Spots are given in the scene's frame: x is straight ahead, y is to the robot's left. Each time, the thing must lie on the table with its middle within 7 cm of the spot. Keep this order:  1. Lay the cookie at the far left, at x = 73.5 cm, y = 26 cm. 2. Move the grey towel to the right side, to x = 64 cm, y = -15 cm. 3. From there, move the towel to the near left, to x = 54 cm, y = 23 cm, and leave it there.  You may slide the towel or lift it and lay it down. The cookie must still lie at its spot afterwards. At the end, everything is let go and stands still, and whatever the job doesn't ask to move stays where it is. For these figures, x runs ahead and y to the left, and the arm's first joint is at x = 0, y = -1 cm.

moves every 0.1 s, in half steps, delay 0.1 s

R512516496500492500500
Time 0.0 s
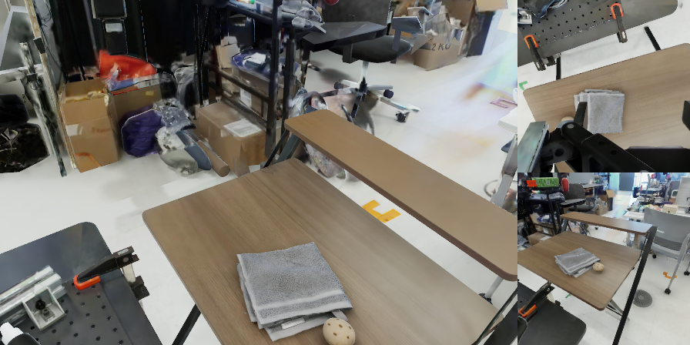C535 R457544378496600498471501596088e374463296

R526532493500486498500
R548556486500474496500
R567576480500466494500
R585596475500456494500
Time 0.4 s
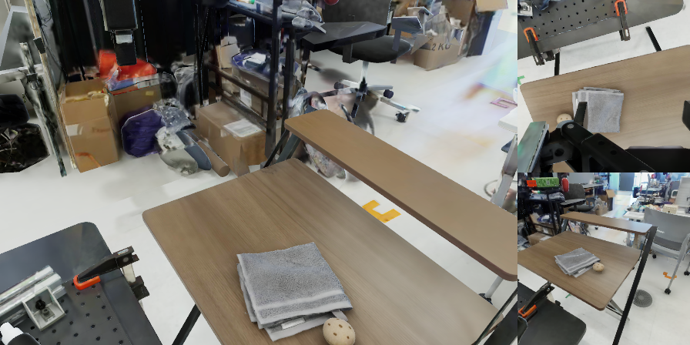C535 R460548377498600498464501593088e375462297

R595610471500450494500
R601616471500448494500
R603618471500446494500
R603618471500444494500
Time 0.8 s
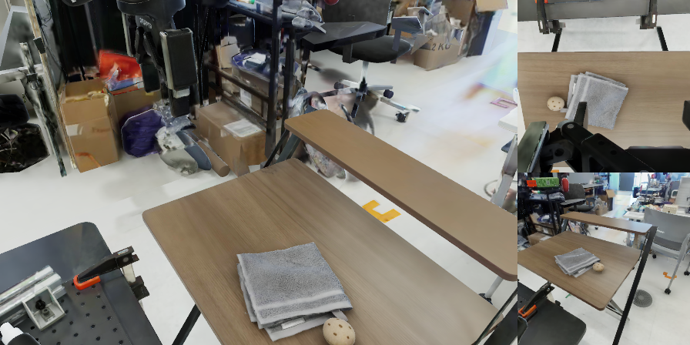C535 R474566373501600499441502581088e385461302

R603616471500444494500
R603616471500444492500
R605616473500444492500
R605616473500444492500
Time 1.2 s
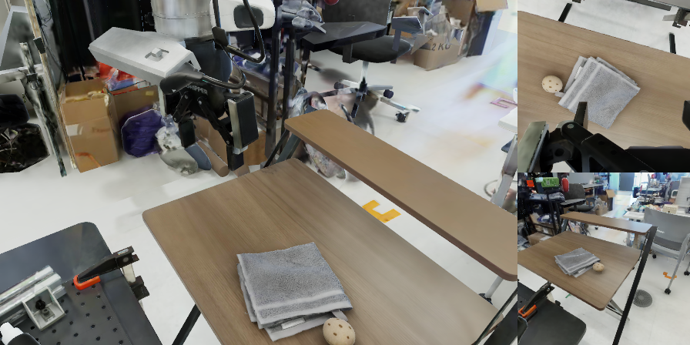C535 R488583368505600500421504561088e398462309

R605618473500444492500
R609616472500444492500
R613616476500444492500
R617616478500444492500
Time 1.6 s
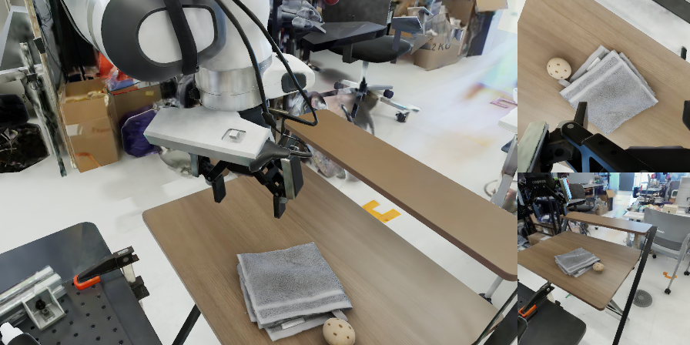C535 R499599364508600502409506540088e411465315

R617618482502446492500
R619620482502446492500
R618620484502446494500
R614616488504456494500
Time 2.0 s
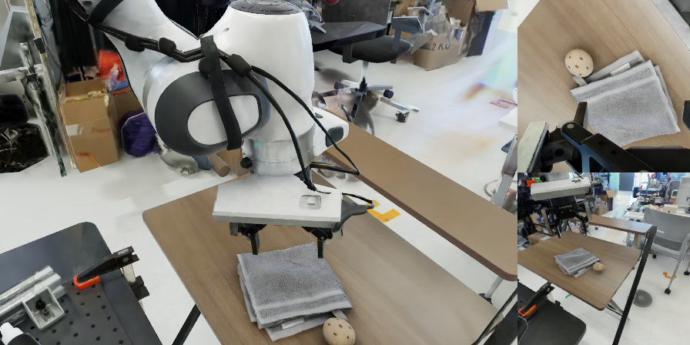C535 R515617358511599504401510510088e430474321

R610610492504468496500
R598594497504480496500
R586580501504490498500
R564552508504494498500
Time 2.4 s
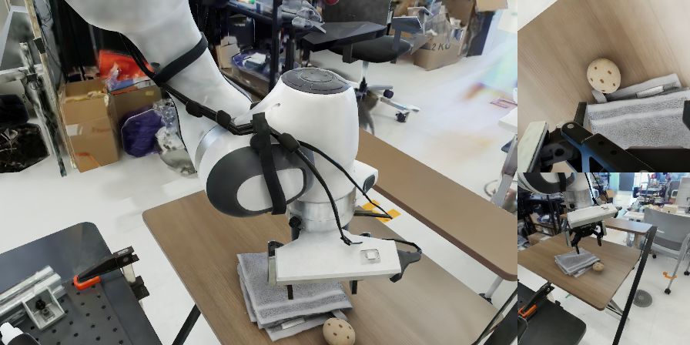C535 R526632354510599505401511498088e444484322

R544528513504496498500
R530510513504496496500
R522498511504498496500
R520496509
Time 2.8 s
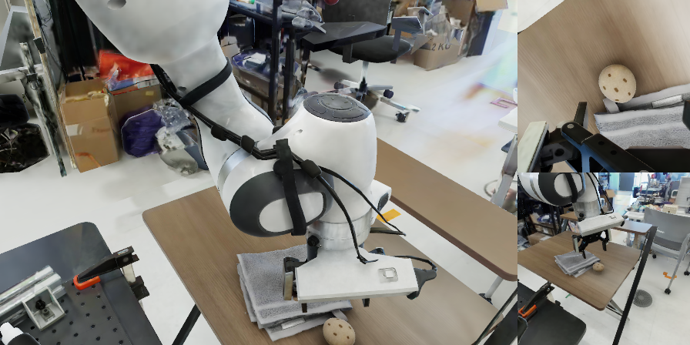C535 R529636355510599506401510497088e448489323

R518496507
R514498506
R510502502
R506504500
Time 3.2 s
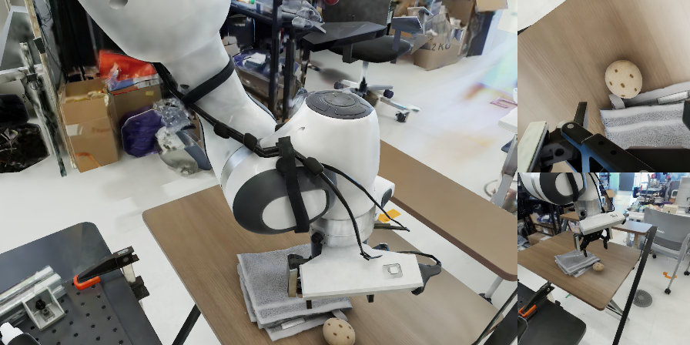C535 R532635356512599507401512496088e449489323

R502504500
hold
hold
hold
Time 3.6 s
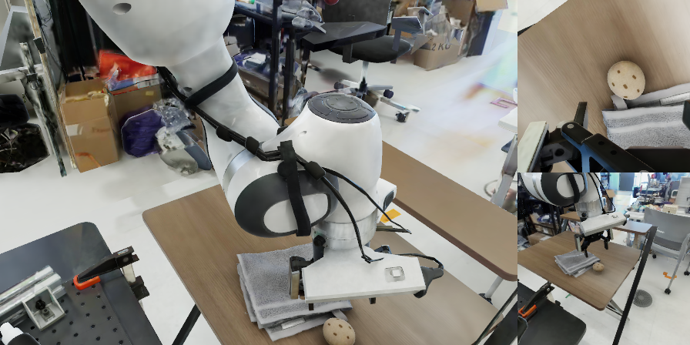C535 R532636356512599507401512496088e450491323

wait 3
R504520502
R508542506
R514572508
R516594509
R516594507
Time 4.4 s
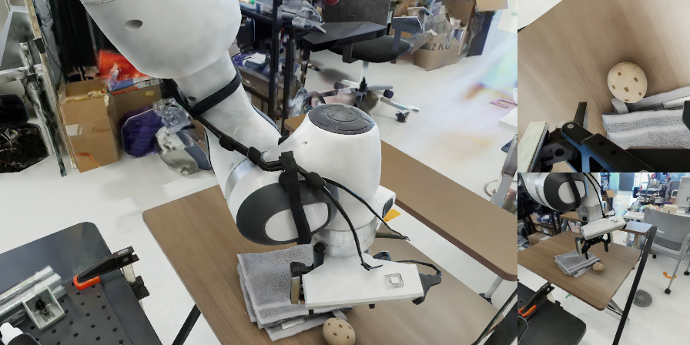C535 R532642356512599507401512497088e452495324

R514584508
R512562506
R512542506
R510526504
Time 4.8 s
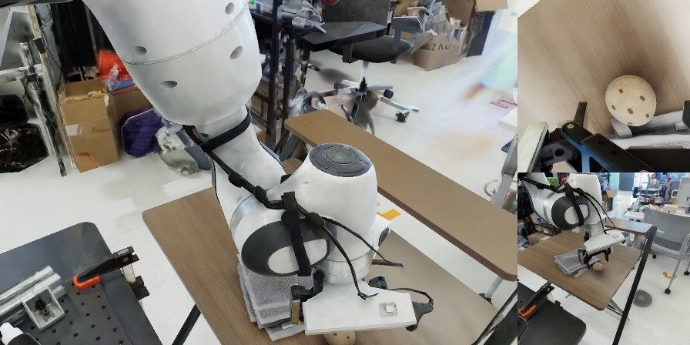C535 R533653357511599507401511497088e457502325

R508516504
R506508502500498500460
R504502502500498500460
R504500502500498500460
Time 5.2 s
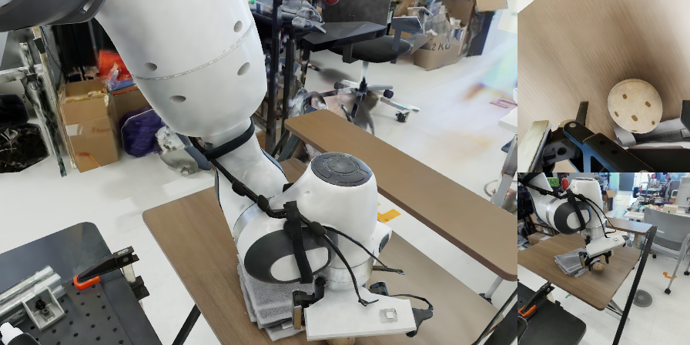C535 R534655357511599508401512497076e458505326

R502498500498498500460
R502498500498498500460
R500498498498498500460
R500498498498498500460
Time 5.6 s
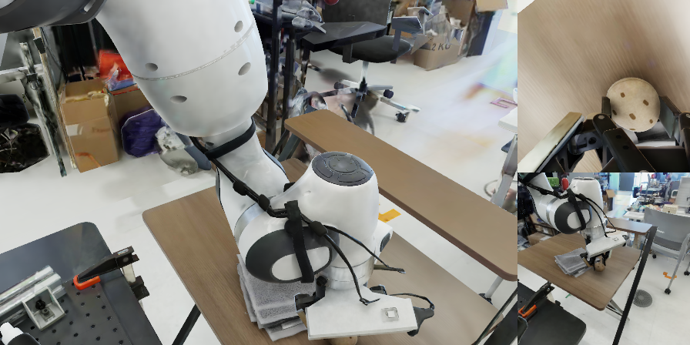C535 R534655357512599508401512497042e458505326

R500498498498498500460
R500498498498498500460
R498498498498498500460
R498482498
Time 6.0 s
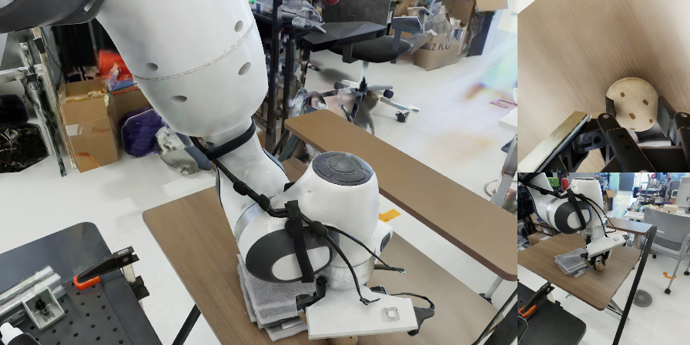C535 R534655357512599508401512497042e458505326

R498468498
R498440500
R494416502
R481404529498504504490
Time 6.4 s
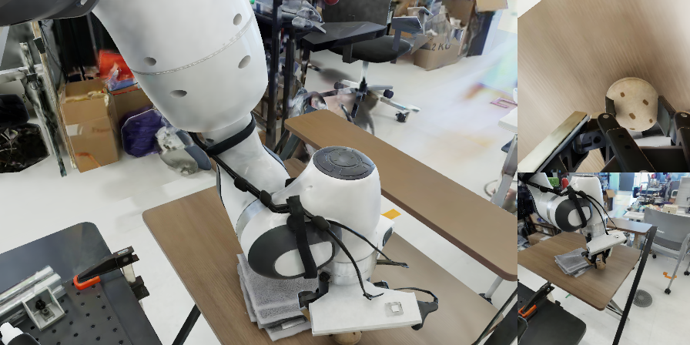C535 R537651358514599508401514496042e457502326

R464402555498506504490
R447428590500522506490
R436454614502538508490
R434478624502548510490
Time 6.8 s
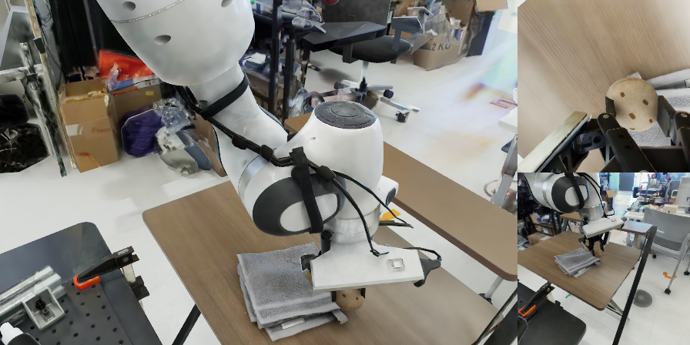C535 R536640368514599509401514500042e453497328

R438490624502554510490
R450494622502558508490
R462494623502558508490
R468498625502560508490
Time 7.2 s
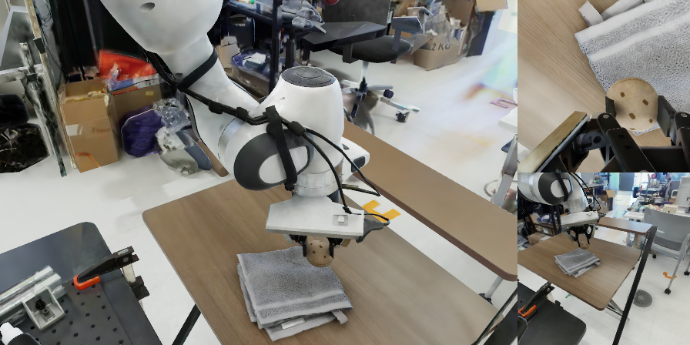C535 R526638389513599509403510524042e447496339

R472502627502560508490
R472504629502560506490
R474506631502560506490
R474508631502558506490
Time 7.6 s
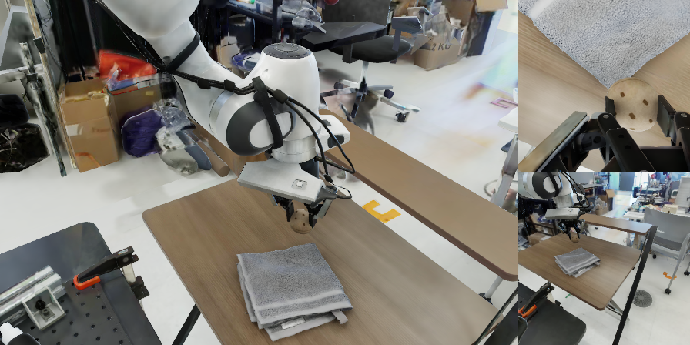C535 R521637409512599509413506549042e441499350

R476508633504558506490
R478508633504558506490
R478506635502560506490
R479506637502552506490
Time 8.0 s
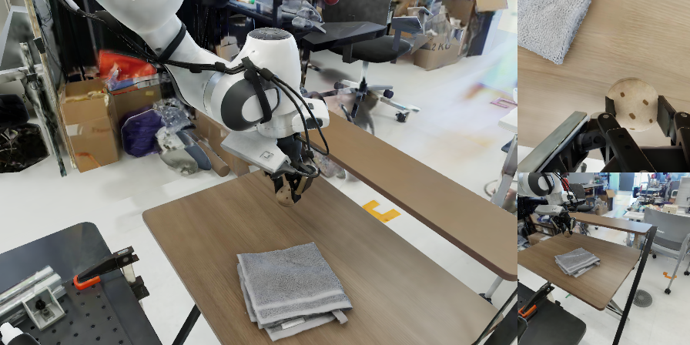C535 R515637430512599509429502571042e436506360

R479506639500542504490
R480524631500528502490
R484542619498518502490
R493566584498512502490
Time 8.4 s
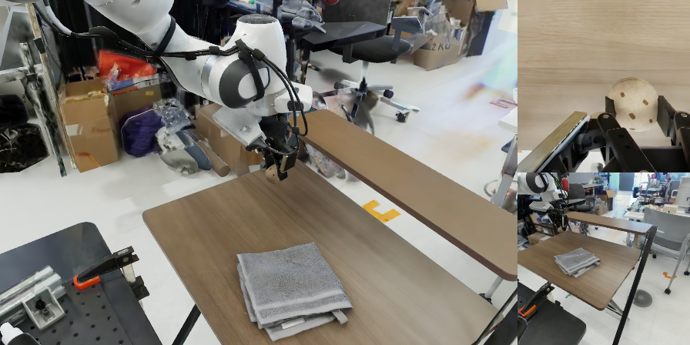C535 R509638452511599509443499582042e432517368

R502584554498510500490
R509580528498508500490
R511570516498506500490
R510548512498506500490
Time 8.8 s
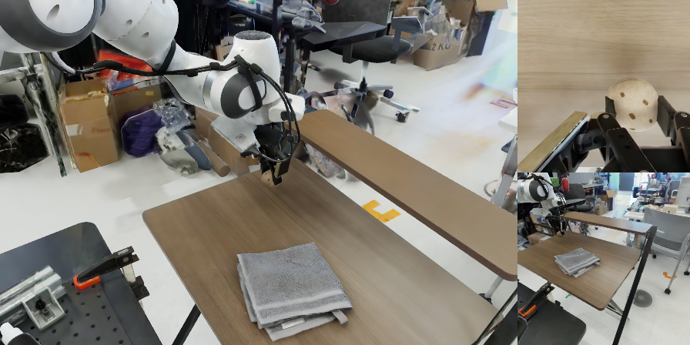C535 R508650457511599508444500583042e433529372

R510530512500506500490
R508516510500506500490
R506510508500506500490
R506504506500508502540
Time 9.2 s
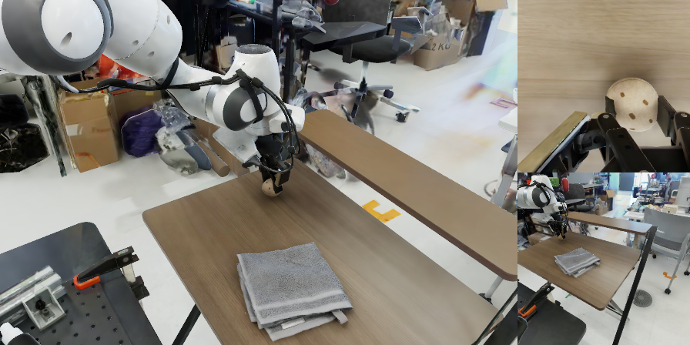C535 R509654458512599508444500583042e433534372

R504500504498508502540
R504500502498508502540
R502498500498506502539
R500500500498506502530
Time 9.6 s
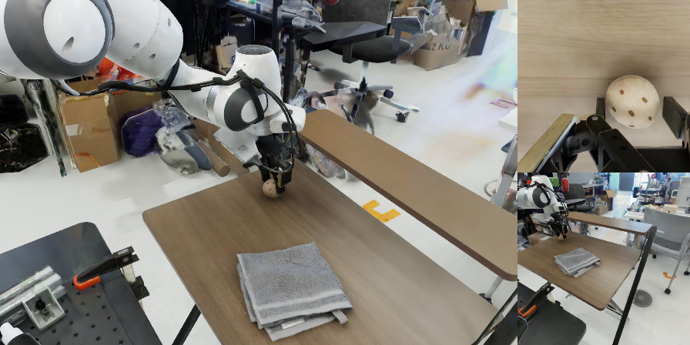C535 R509654459512599508444500583062e434535372

R500500500498506502522
R500500500500504502513
R500500500500502500505
hold
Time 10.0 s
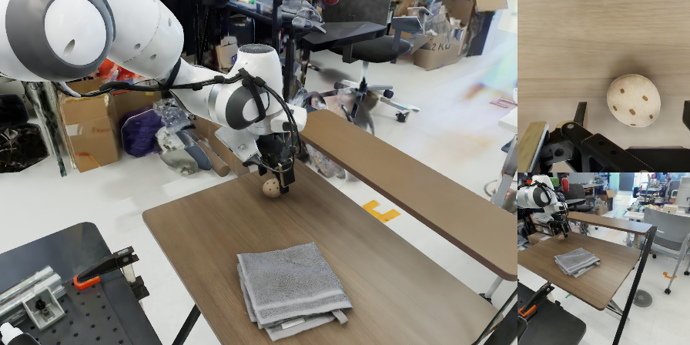C535 R510654459511599508447500585088e434536372

hold
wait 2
R496480500
R494462496
R490428488
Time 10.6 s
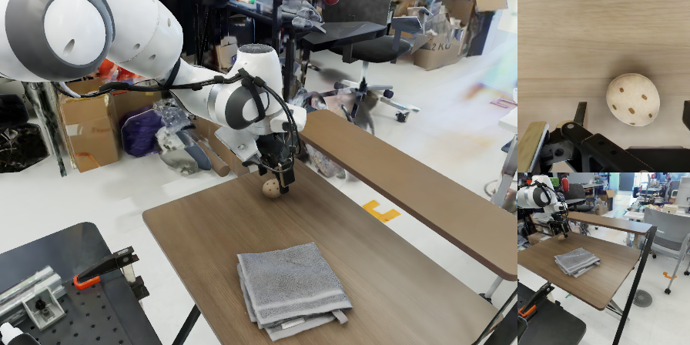C535 R510654459512599507447500585088e433535373

R485400478
R482390435498498502500
R476392391496496504500
R477424347492486508500
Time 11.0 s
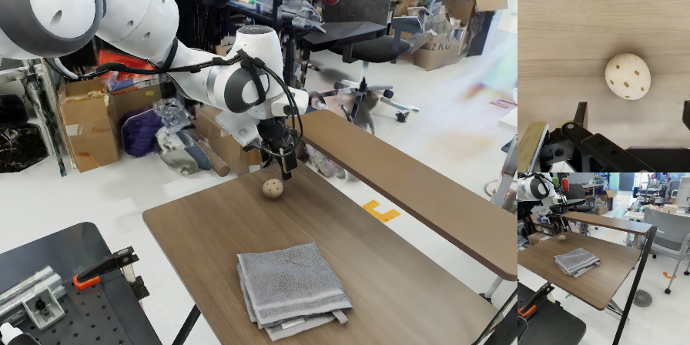C535 R511641457513599508448500585088e433525371

R478452321492476508500
R478478311494470510500
R476490311496466510500
R470492317496464510500
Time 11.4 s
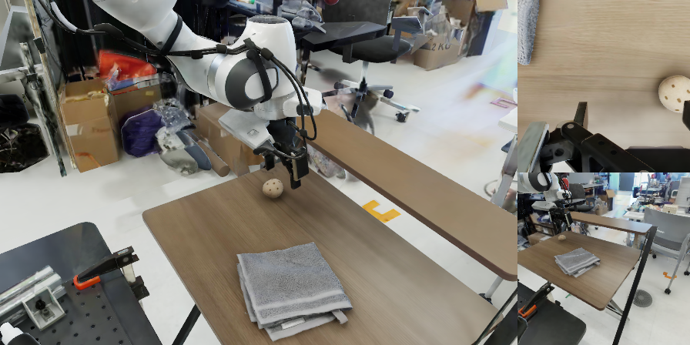C535 R514637432509600503441502580088e434509363

R466488325496462510500
R466484331498460508500
R467482337498460508500
R469480347498462506500
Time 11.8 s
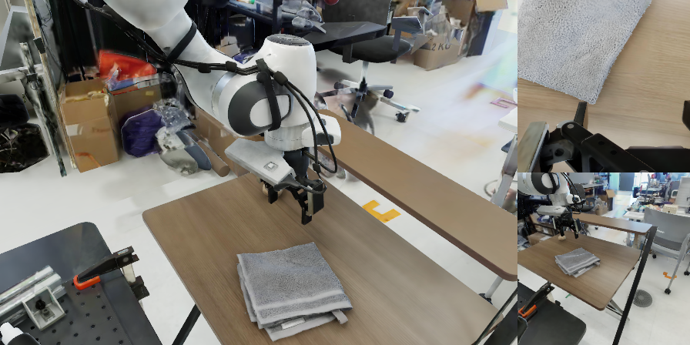C535 R516638406503600500430502571088e438500353

R469480355498464506500
R468480381500470504500
R469482403502476502500
R468482443504480498500
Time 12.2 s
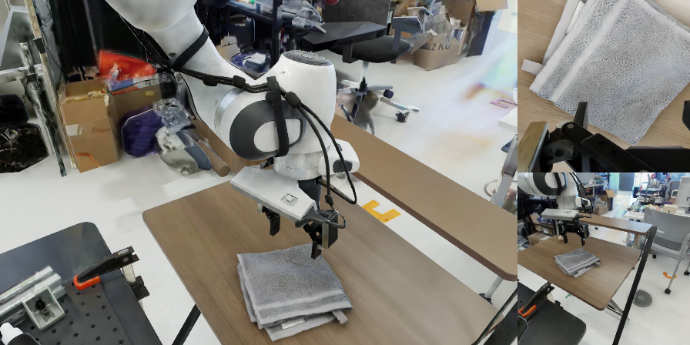C535 R516638385498600498423500564088e441495345

R467484473504484498500
R466484495504486498500
R468484503504486496500
R472486503504488496500
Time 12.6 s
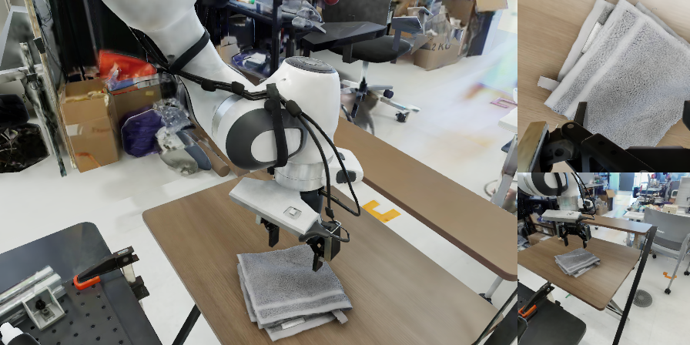C535 R515638382498600498422500562088e441492342

R474486501504488496500
R474488495504490498500
R478494491502494500500
R486500488
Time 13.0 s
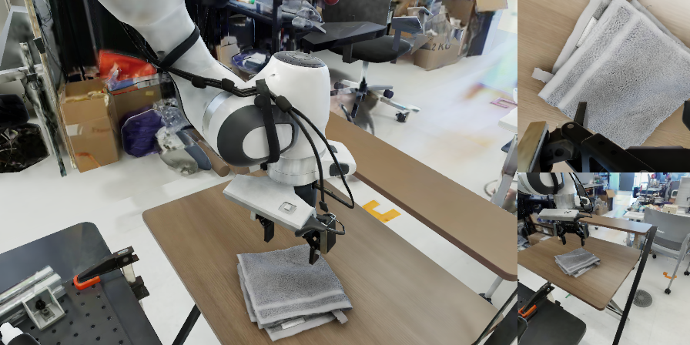C535 R513636383501600500419500559088e440490341

R492504492
R498506498
R502506502
R504504504
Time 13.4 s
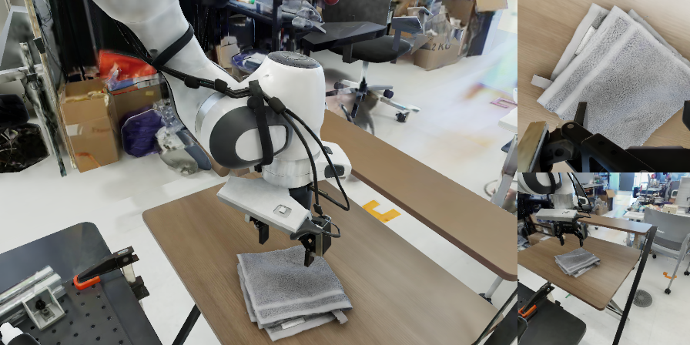C535 R512636382500600500419500558088e440489340

R504504504
R504504502
R504504502
R504504502
R504504502
R504504502
R504504502
R510530504500504500500
R514554506500506500500
R518584505500510500500
R520604507500512502500
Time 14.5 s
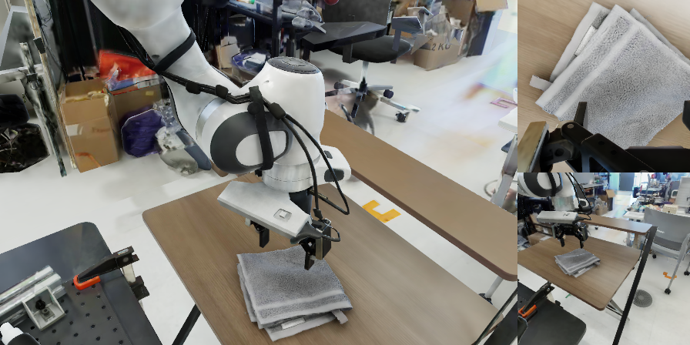C535 R512639382500600500419500558088e441491341

R518600509500512502500
R516588511502510502500
R514566514502508500500
R510550514504506500500
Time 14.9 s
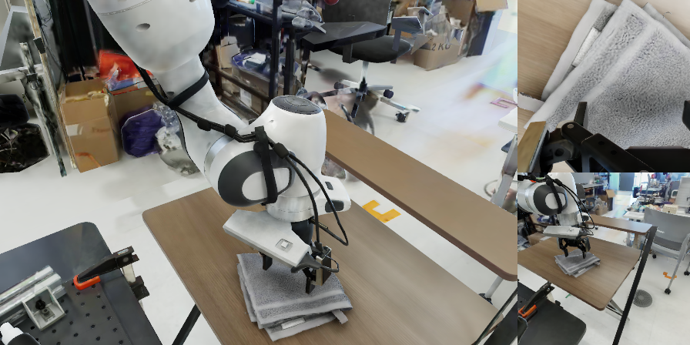C535 R514654381500600499420501560088e447501345

R508534512504506500500
R506526512502506500500
R512524502502506500500
R520524495
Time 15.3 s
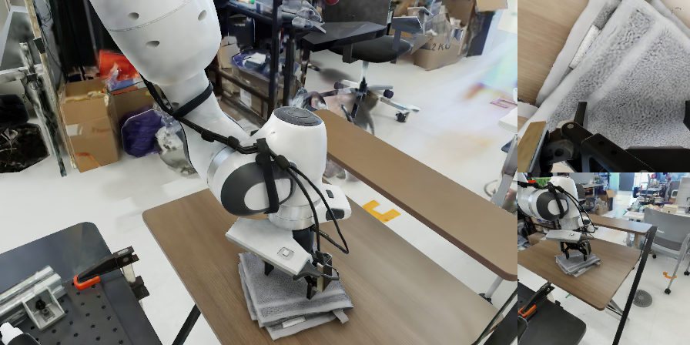C535 R515656382500600499420501560088e448504345

R535524479
R549524464
R568524444
R582524429
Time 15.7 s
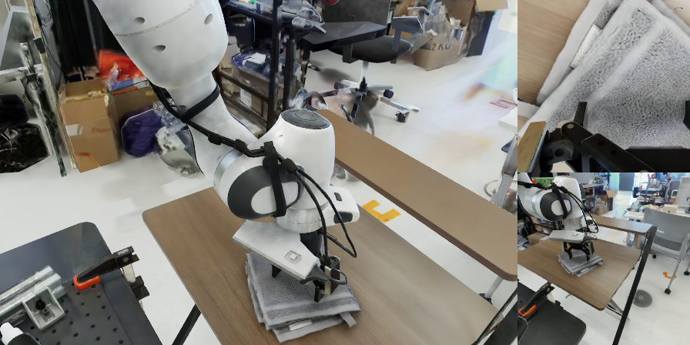C535 R520656378502600500422501562088e451505343

R591522419
R593522415500500506500
R584520425498498506500
R574520438498498506500
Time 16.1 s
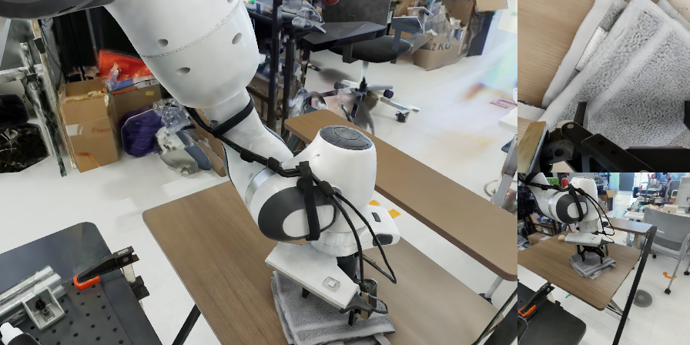C535 R533656367503600500423502563088e455508338

R555518456498496506500
R541518471498496506500
R524508485498496506500
R512500494498498506500
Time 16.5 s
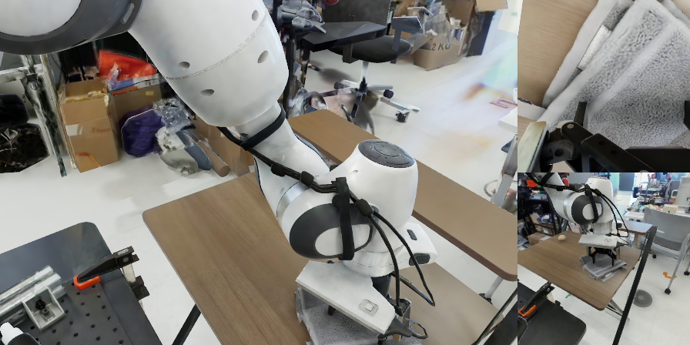C535 R542657359502600500422501563088e459512333

R504480500
R502462502
R502434502498504504500
R500408502498508504500
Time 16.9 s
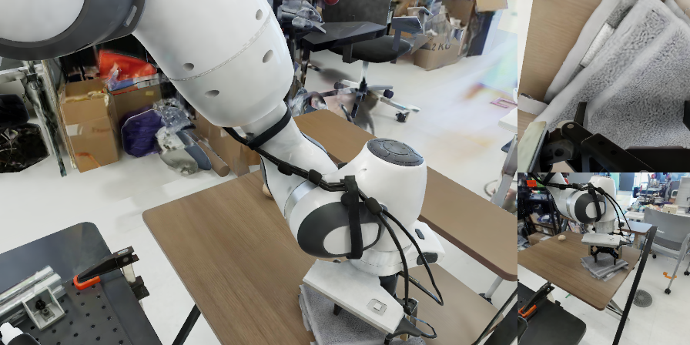C535 R544655360502600500422501563088e459511332

R496400500498512506500
R490402496498514506500
R484430493498512506500
R478458489496508506500
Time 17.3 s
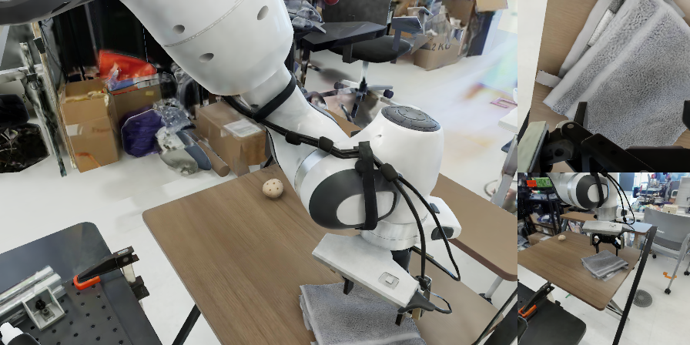C535 R547642361503600502425501566088e457506331

R472480489496506506500
R472490489496506506500
R474490491496504506500
R478488491496504506500
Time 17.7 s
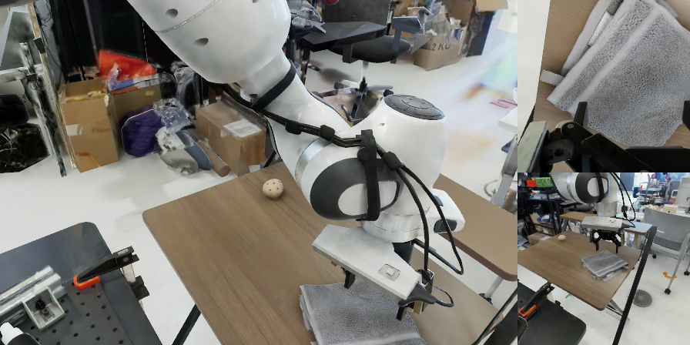C535 R546641361502600501426500567088e456504331

R482486493496504504500
R488486496
R492490498
R496496500
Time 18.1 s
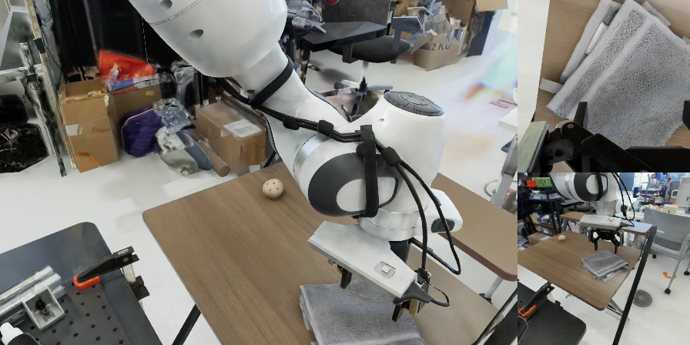C535 R544640360500600500427500568088e455502331

hold
hold
R502504500
R504504500
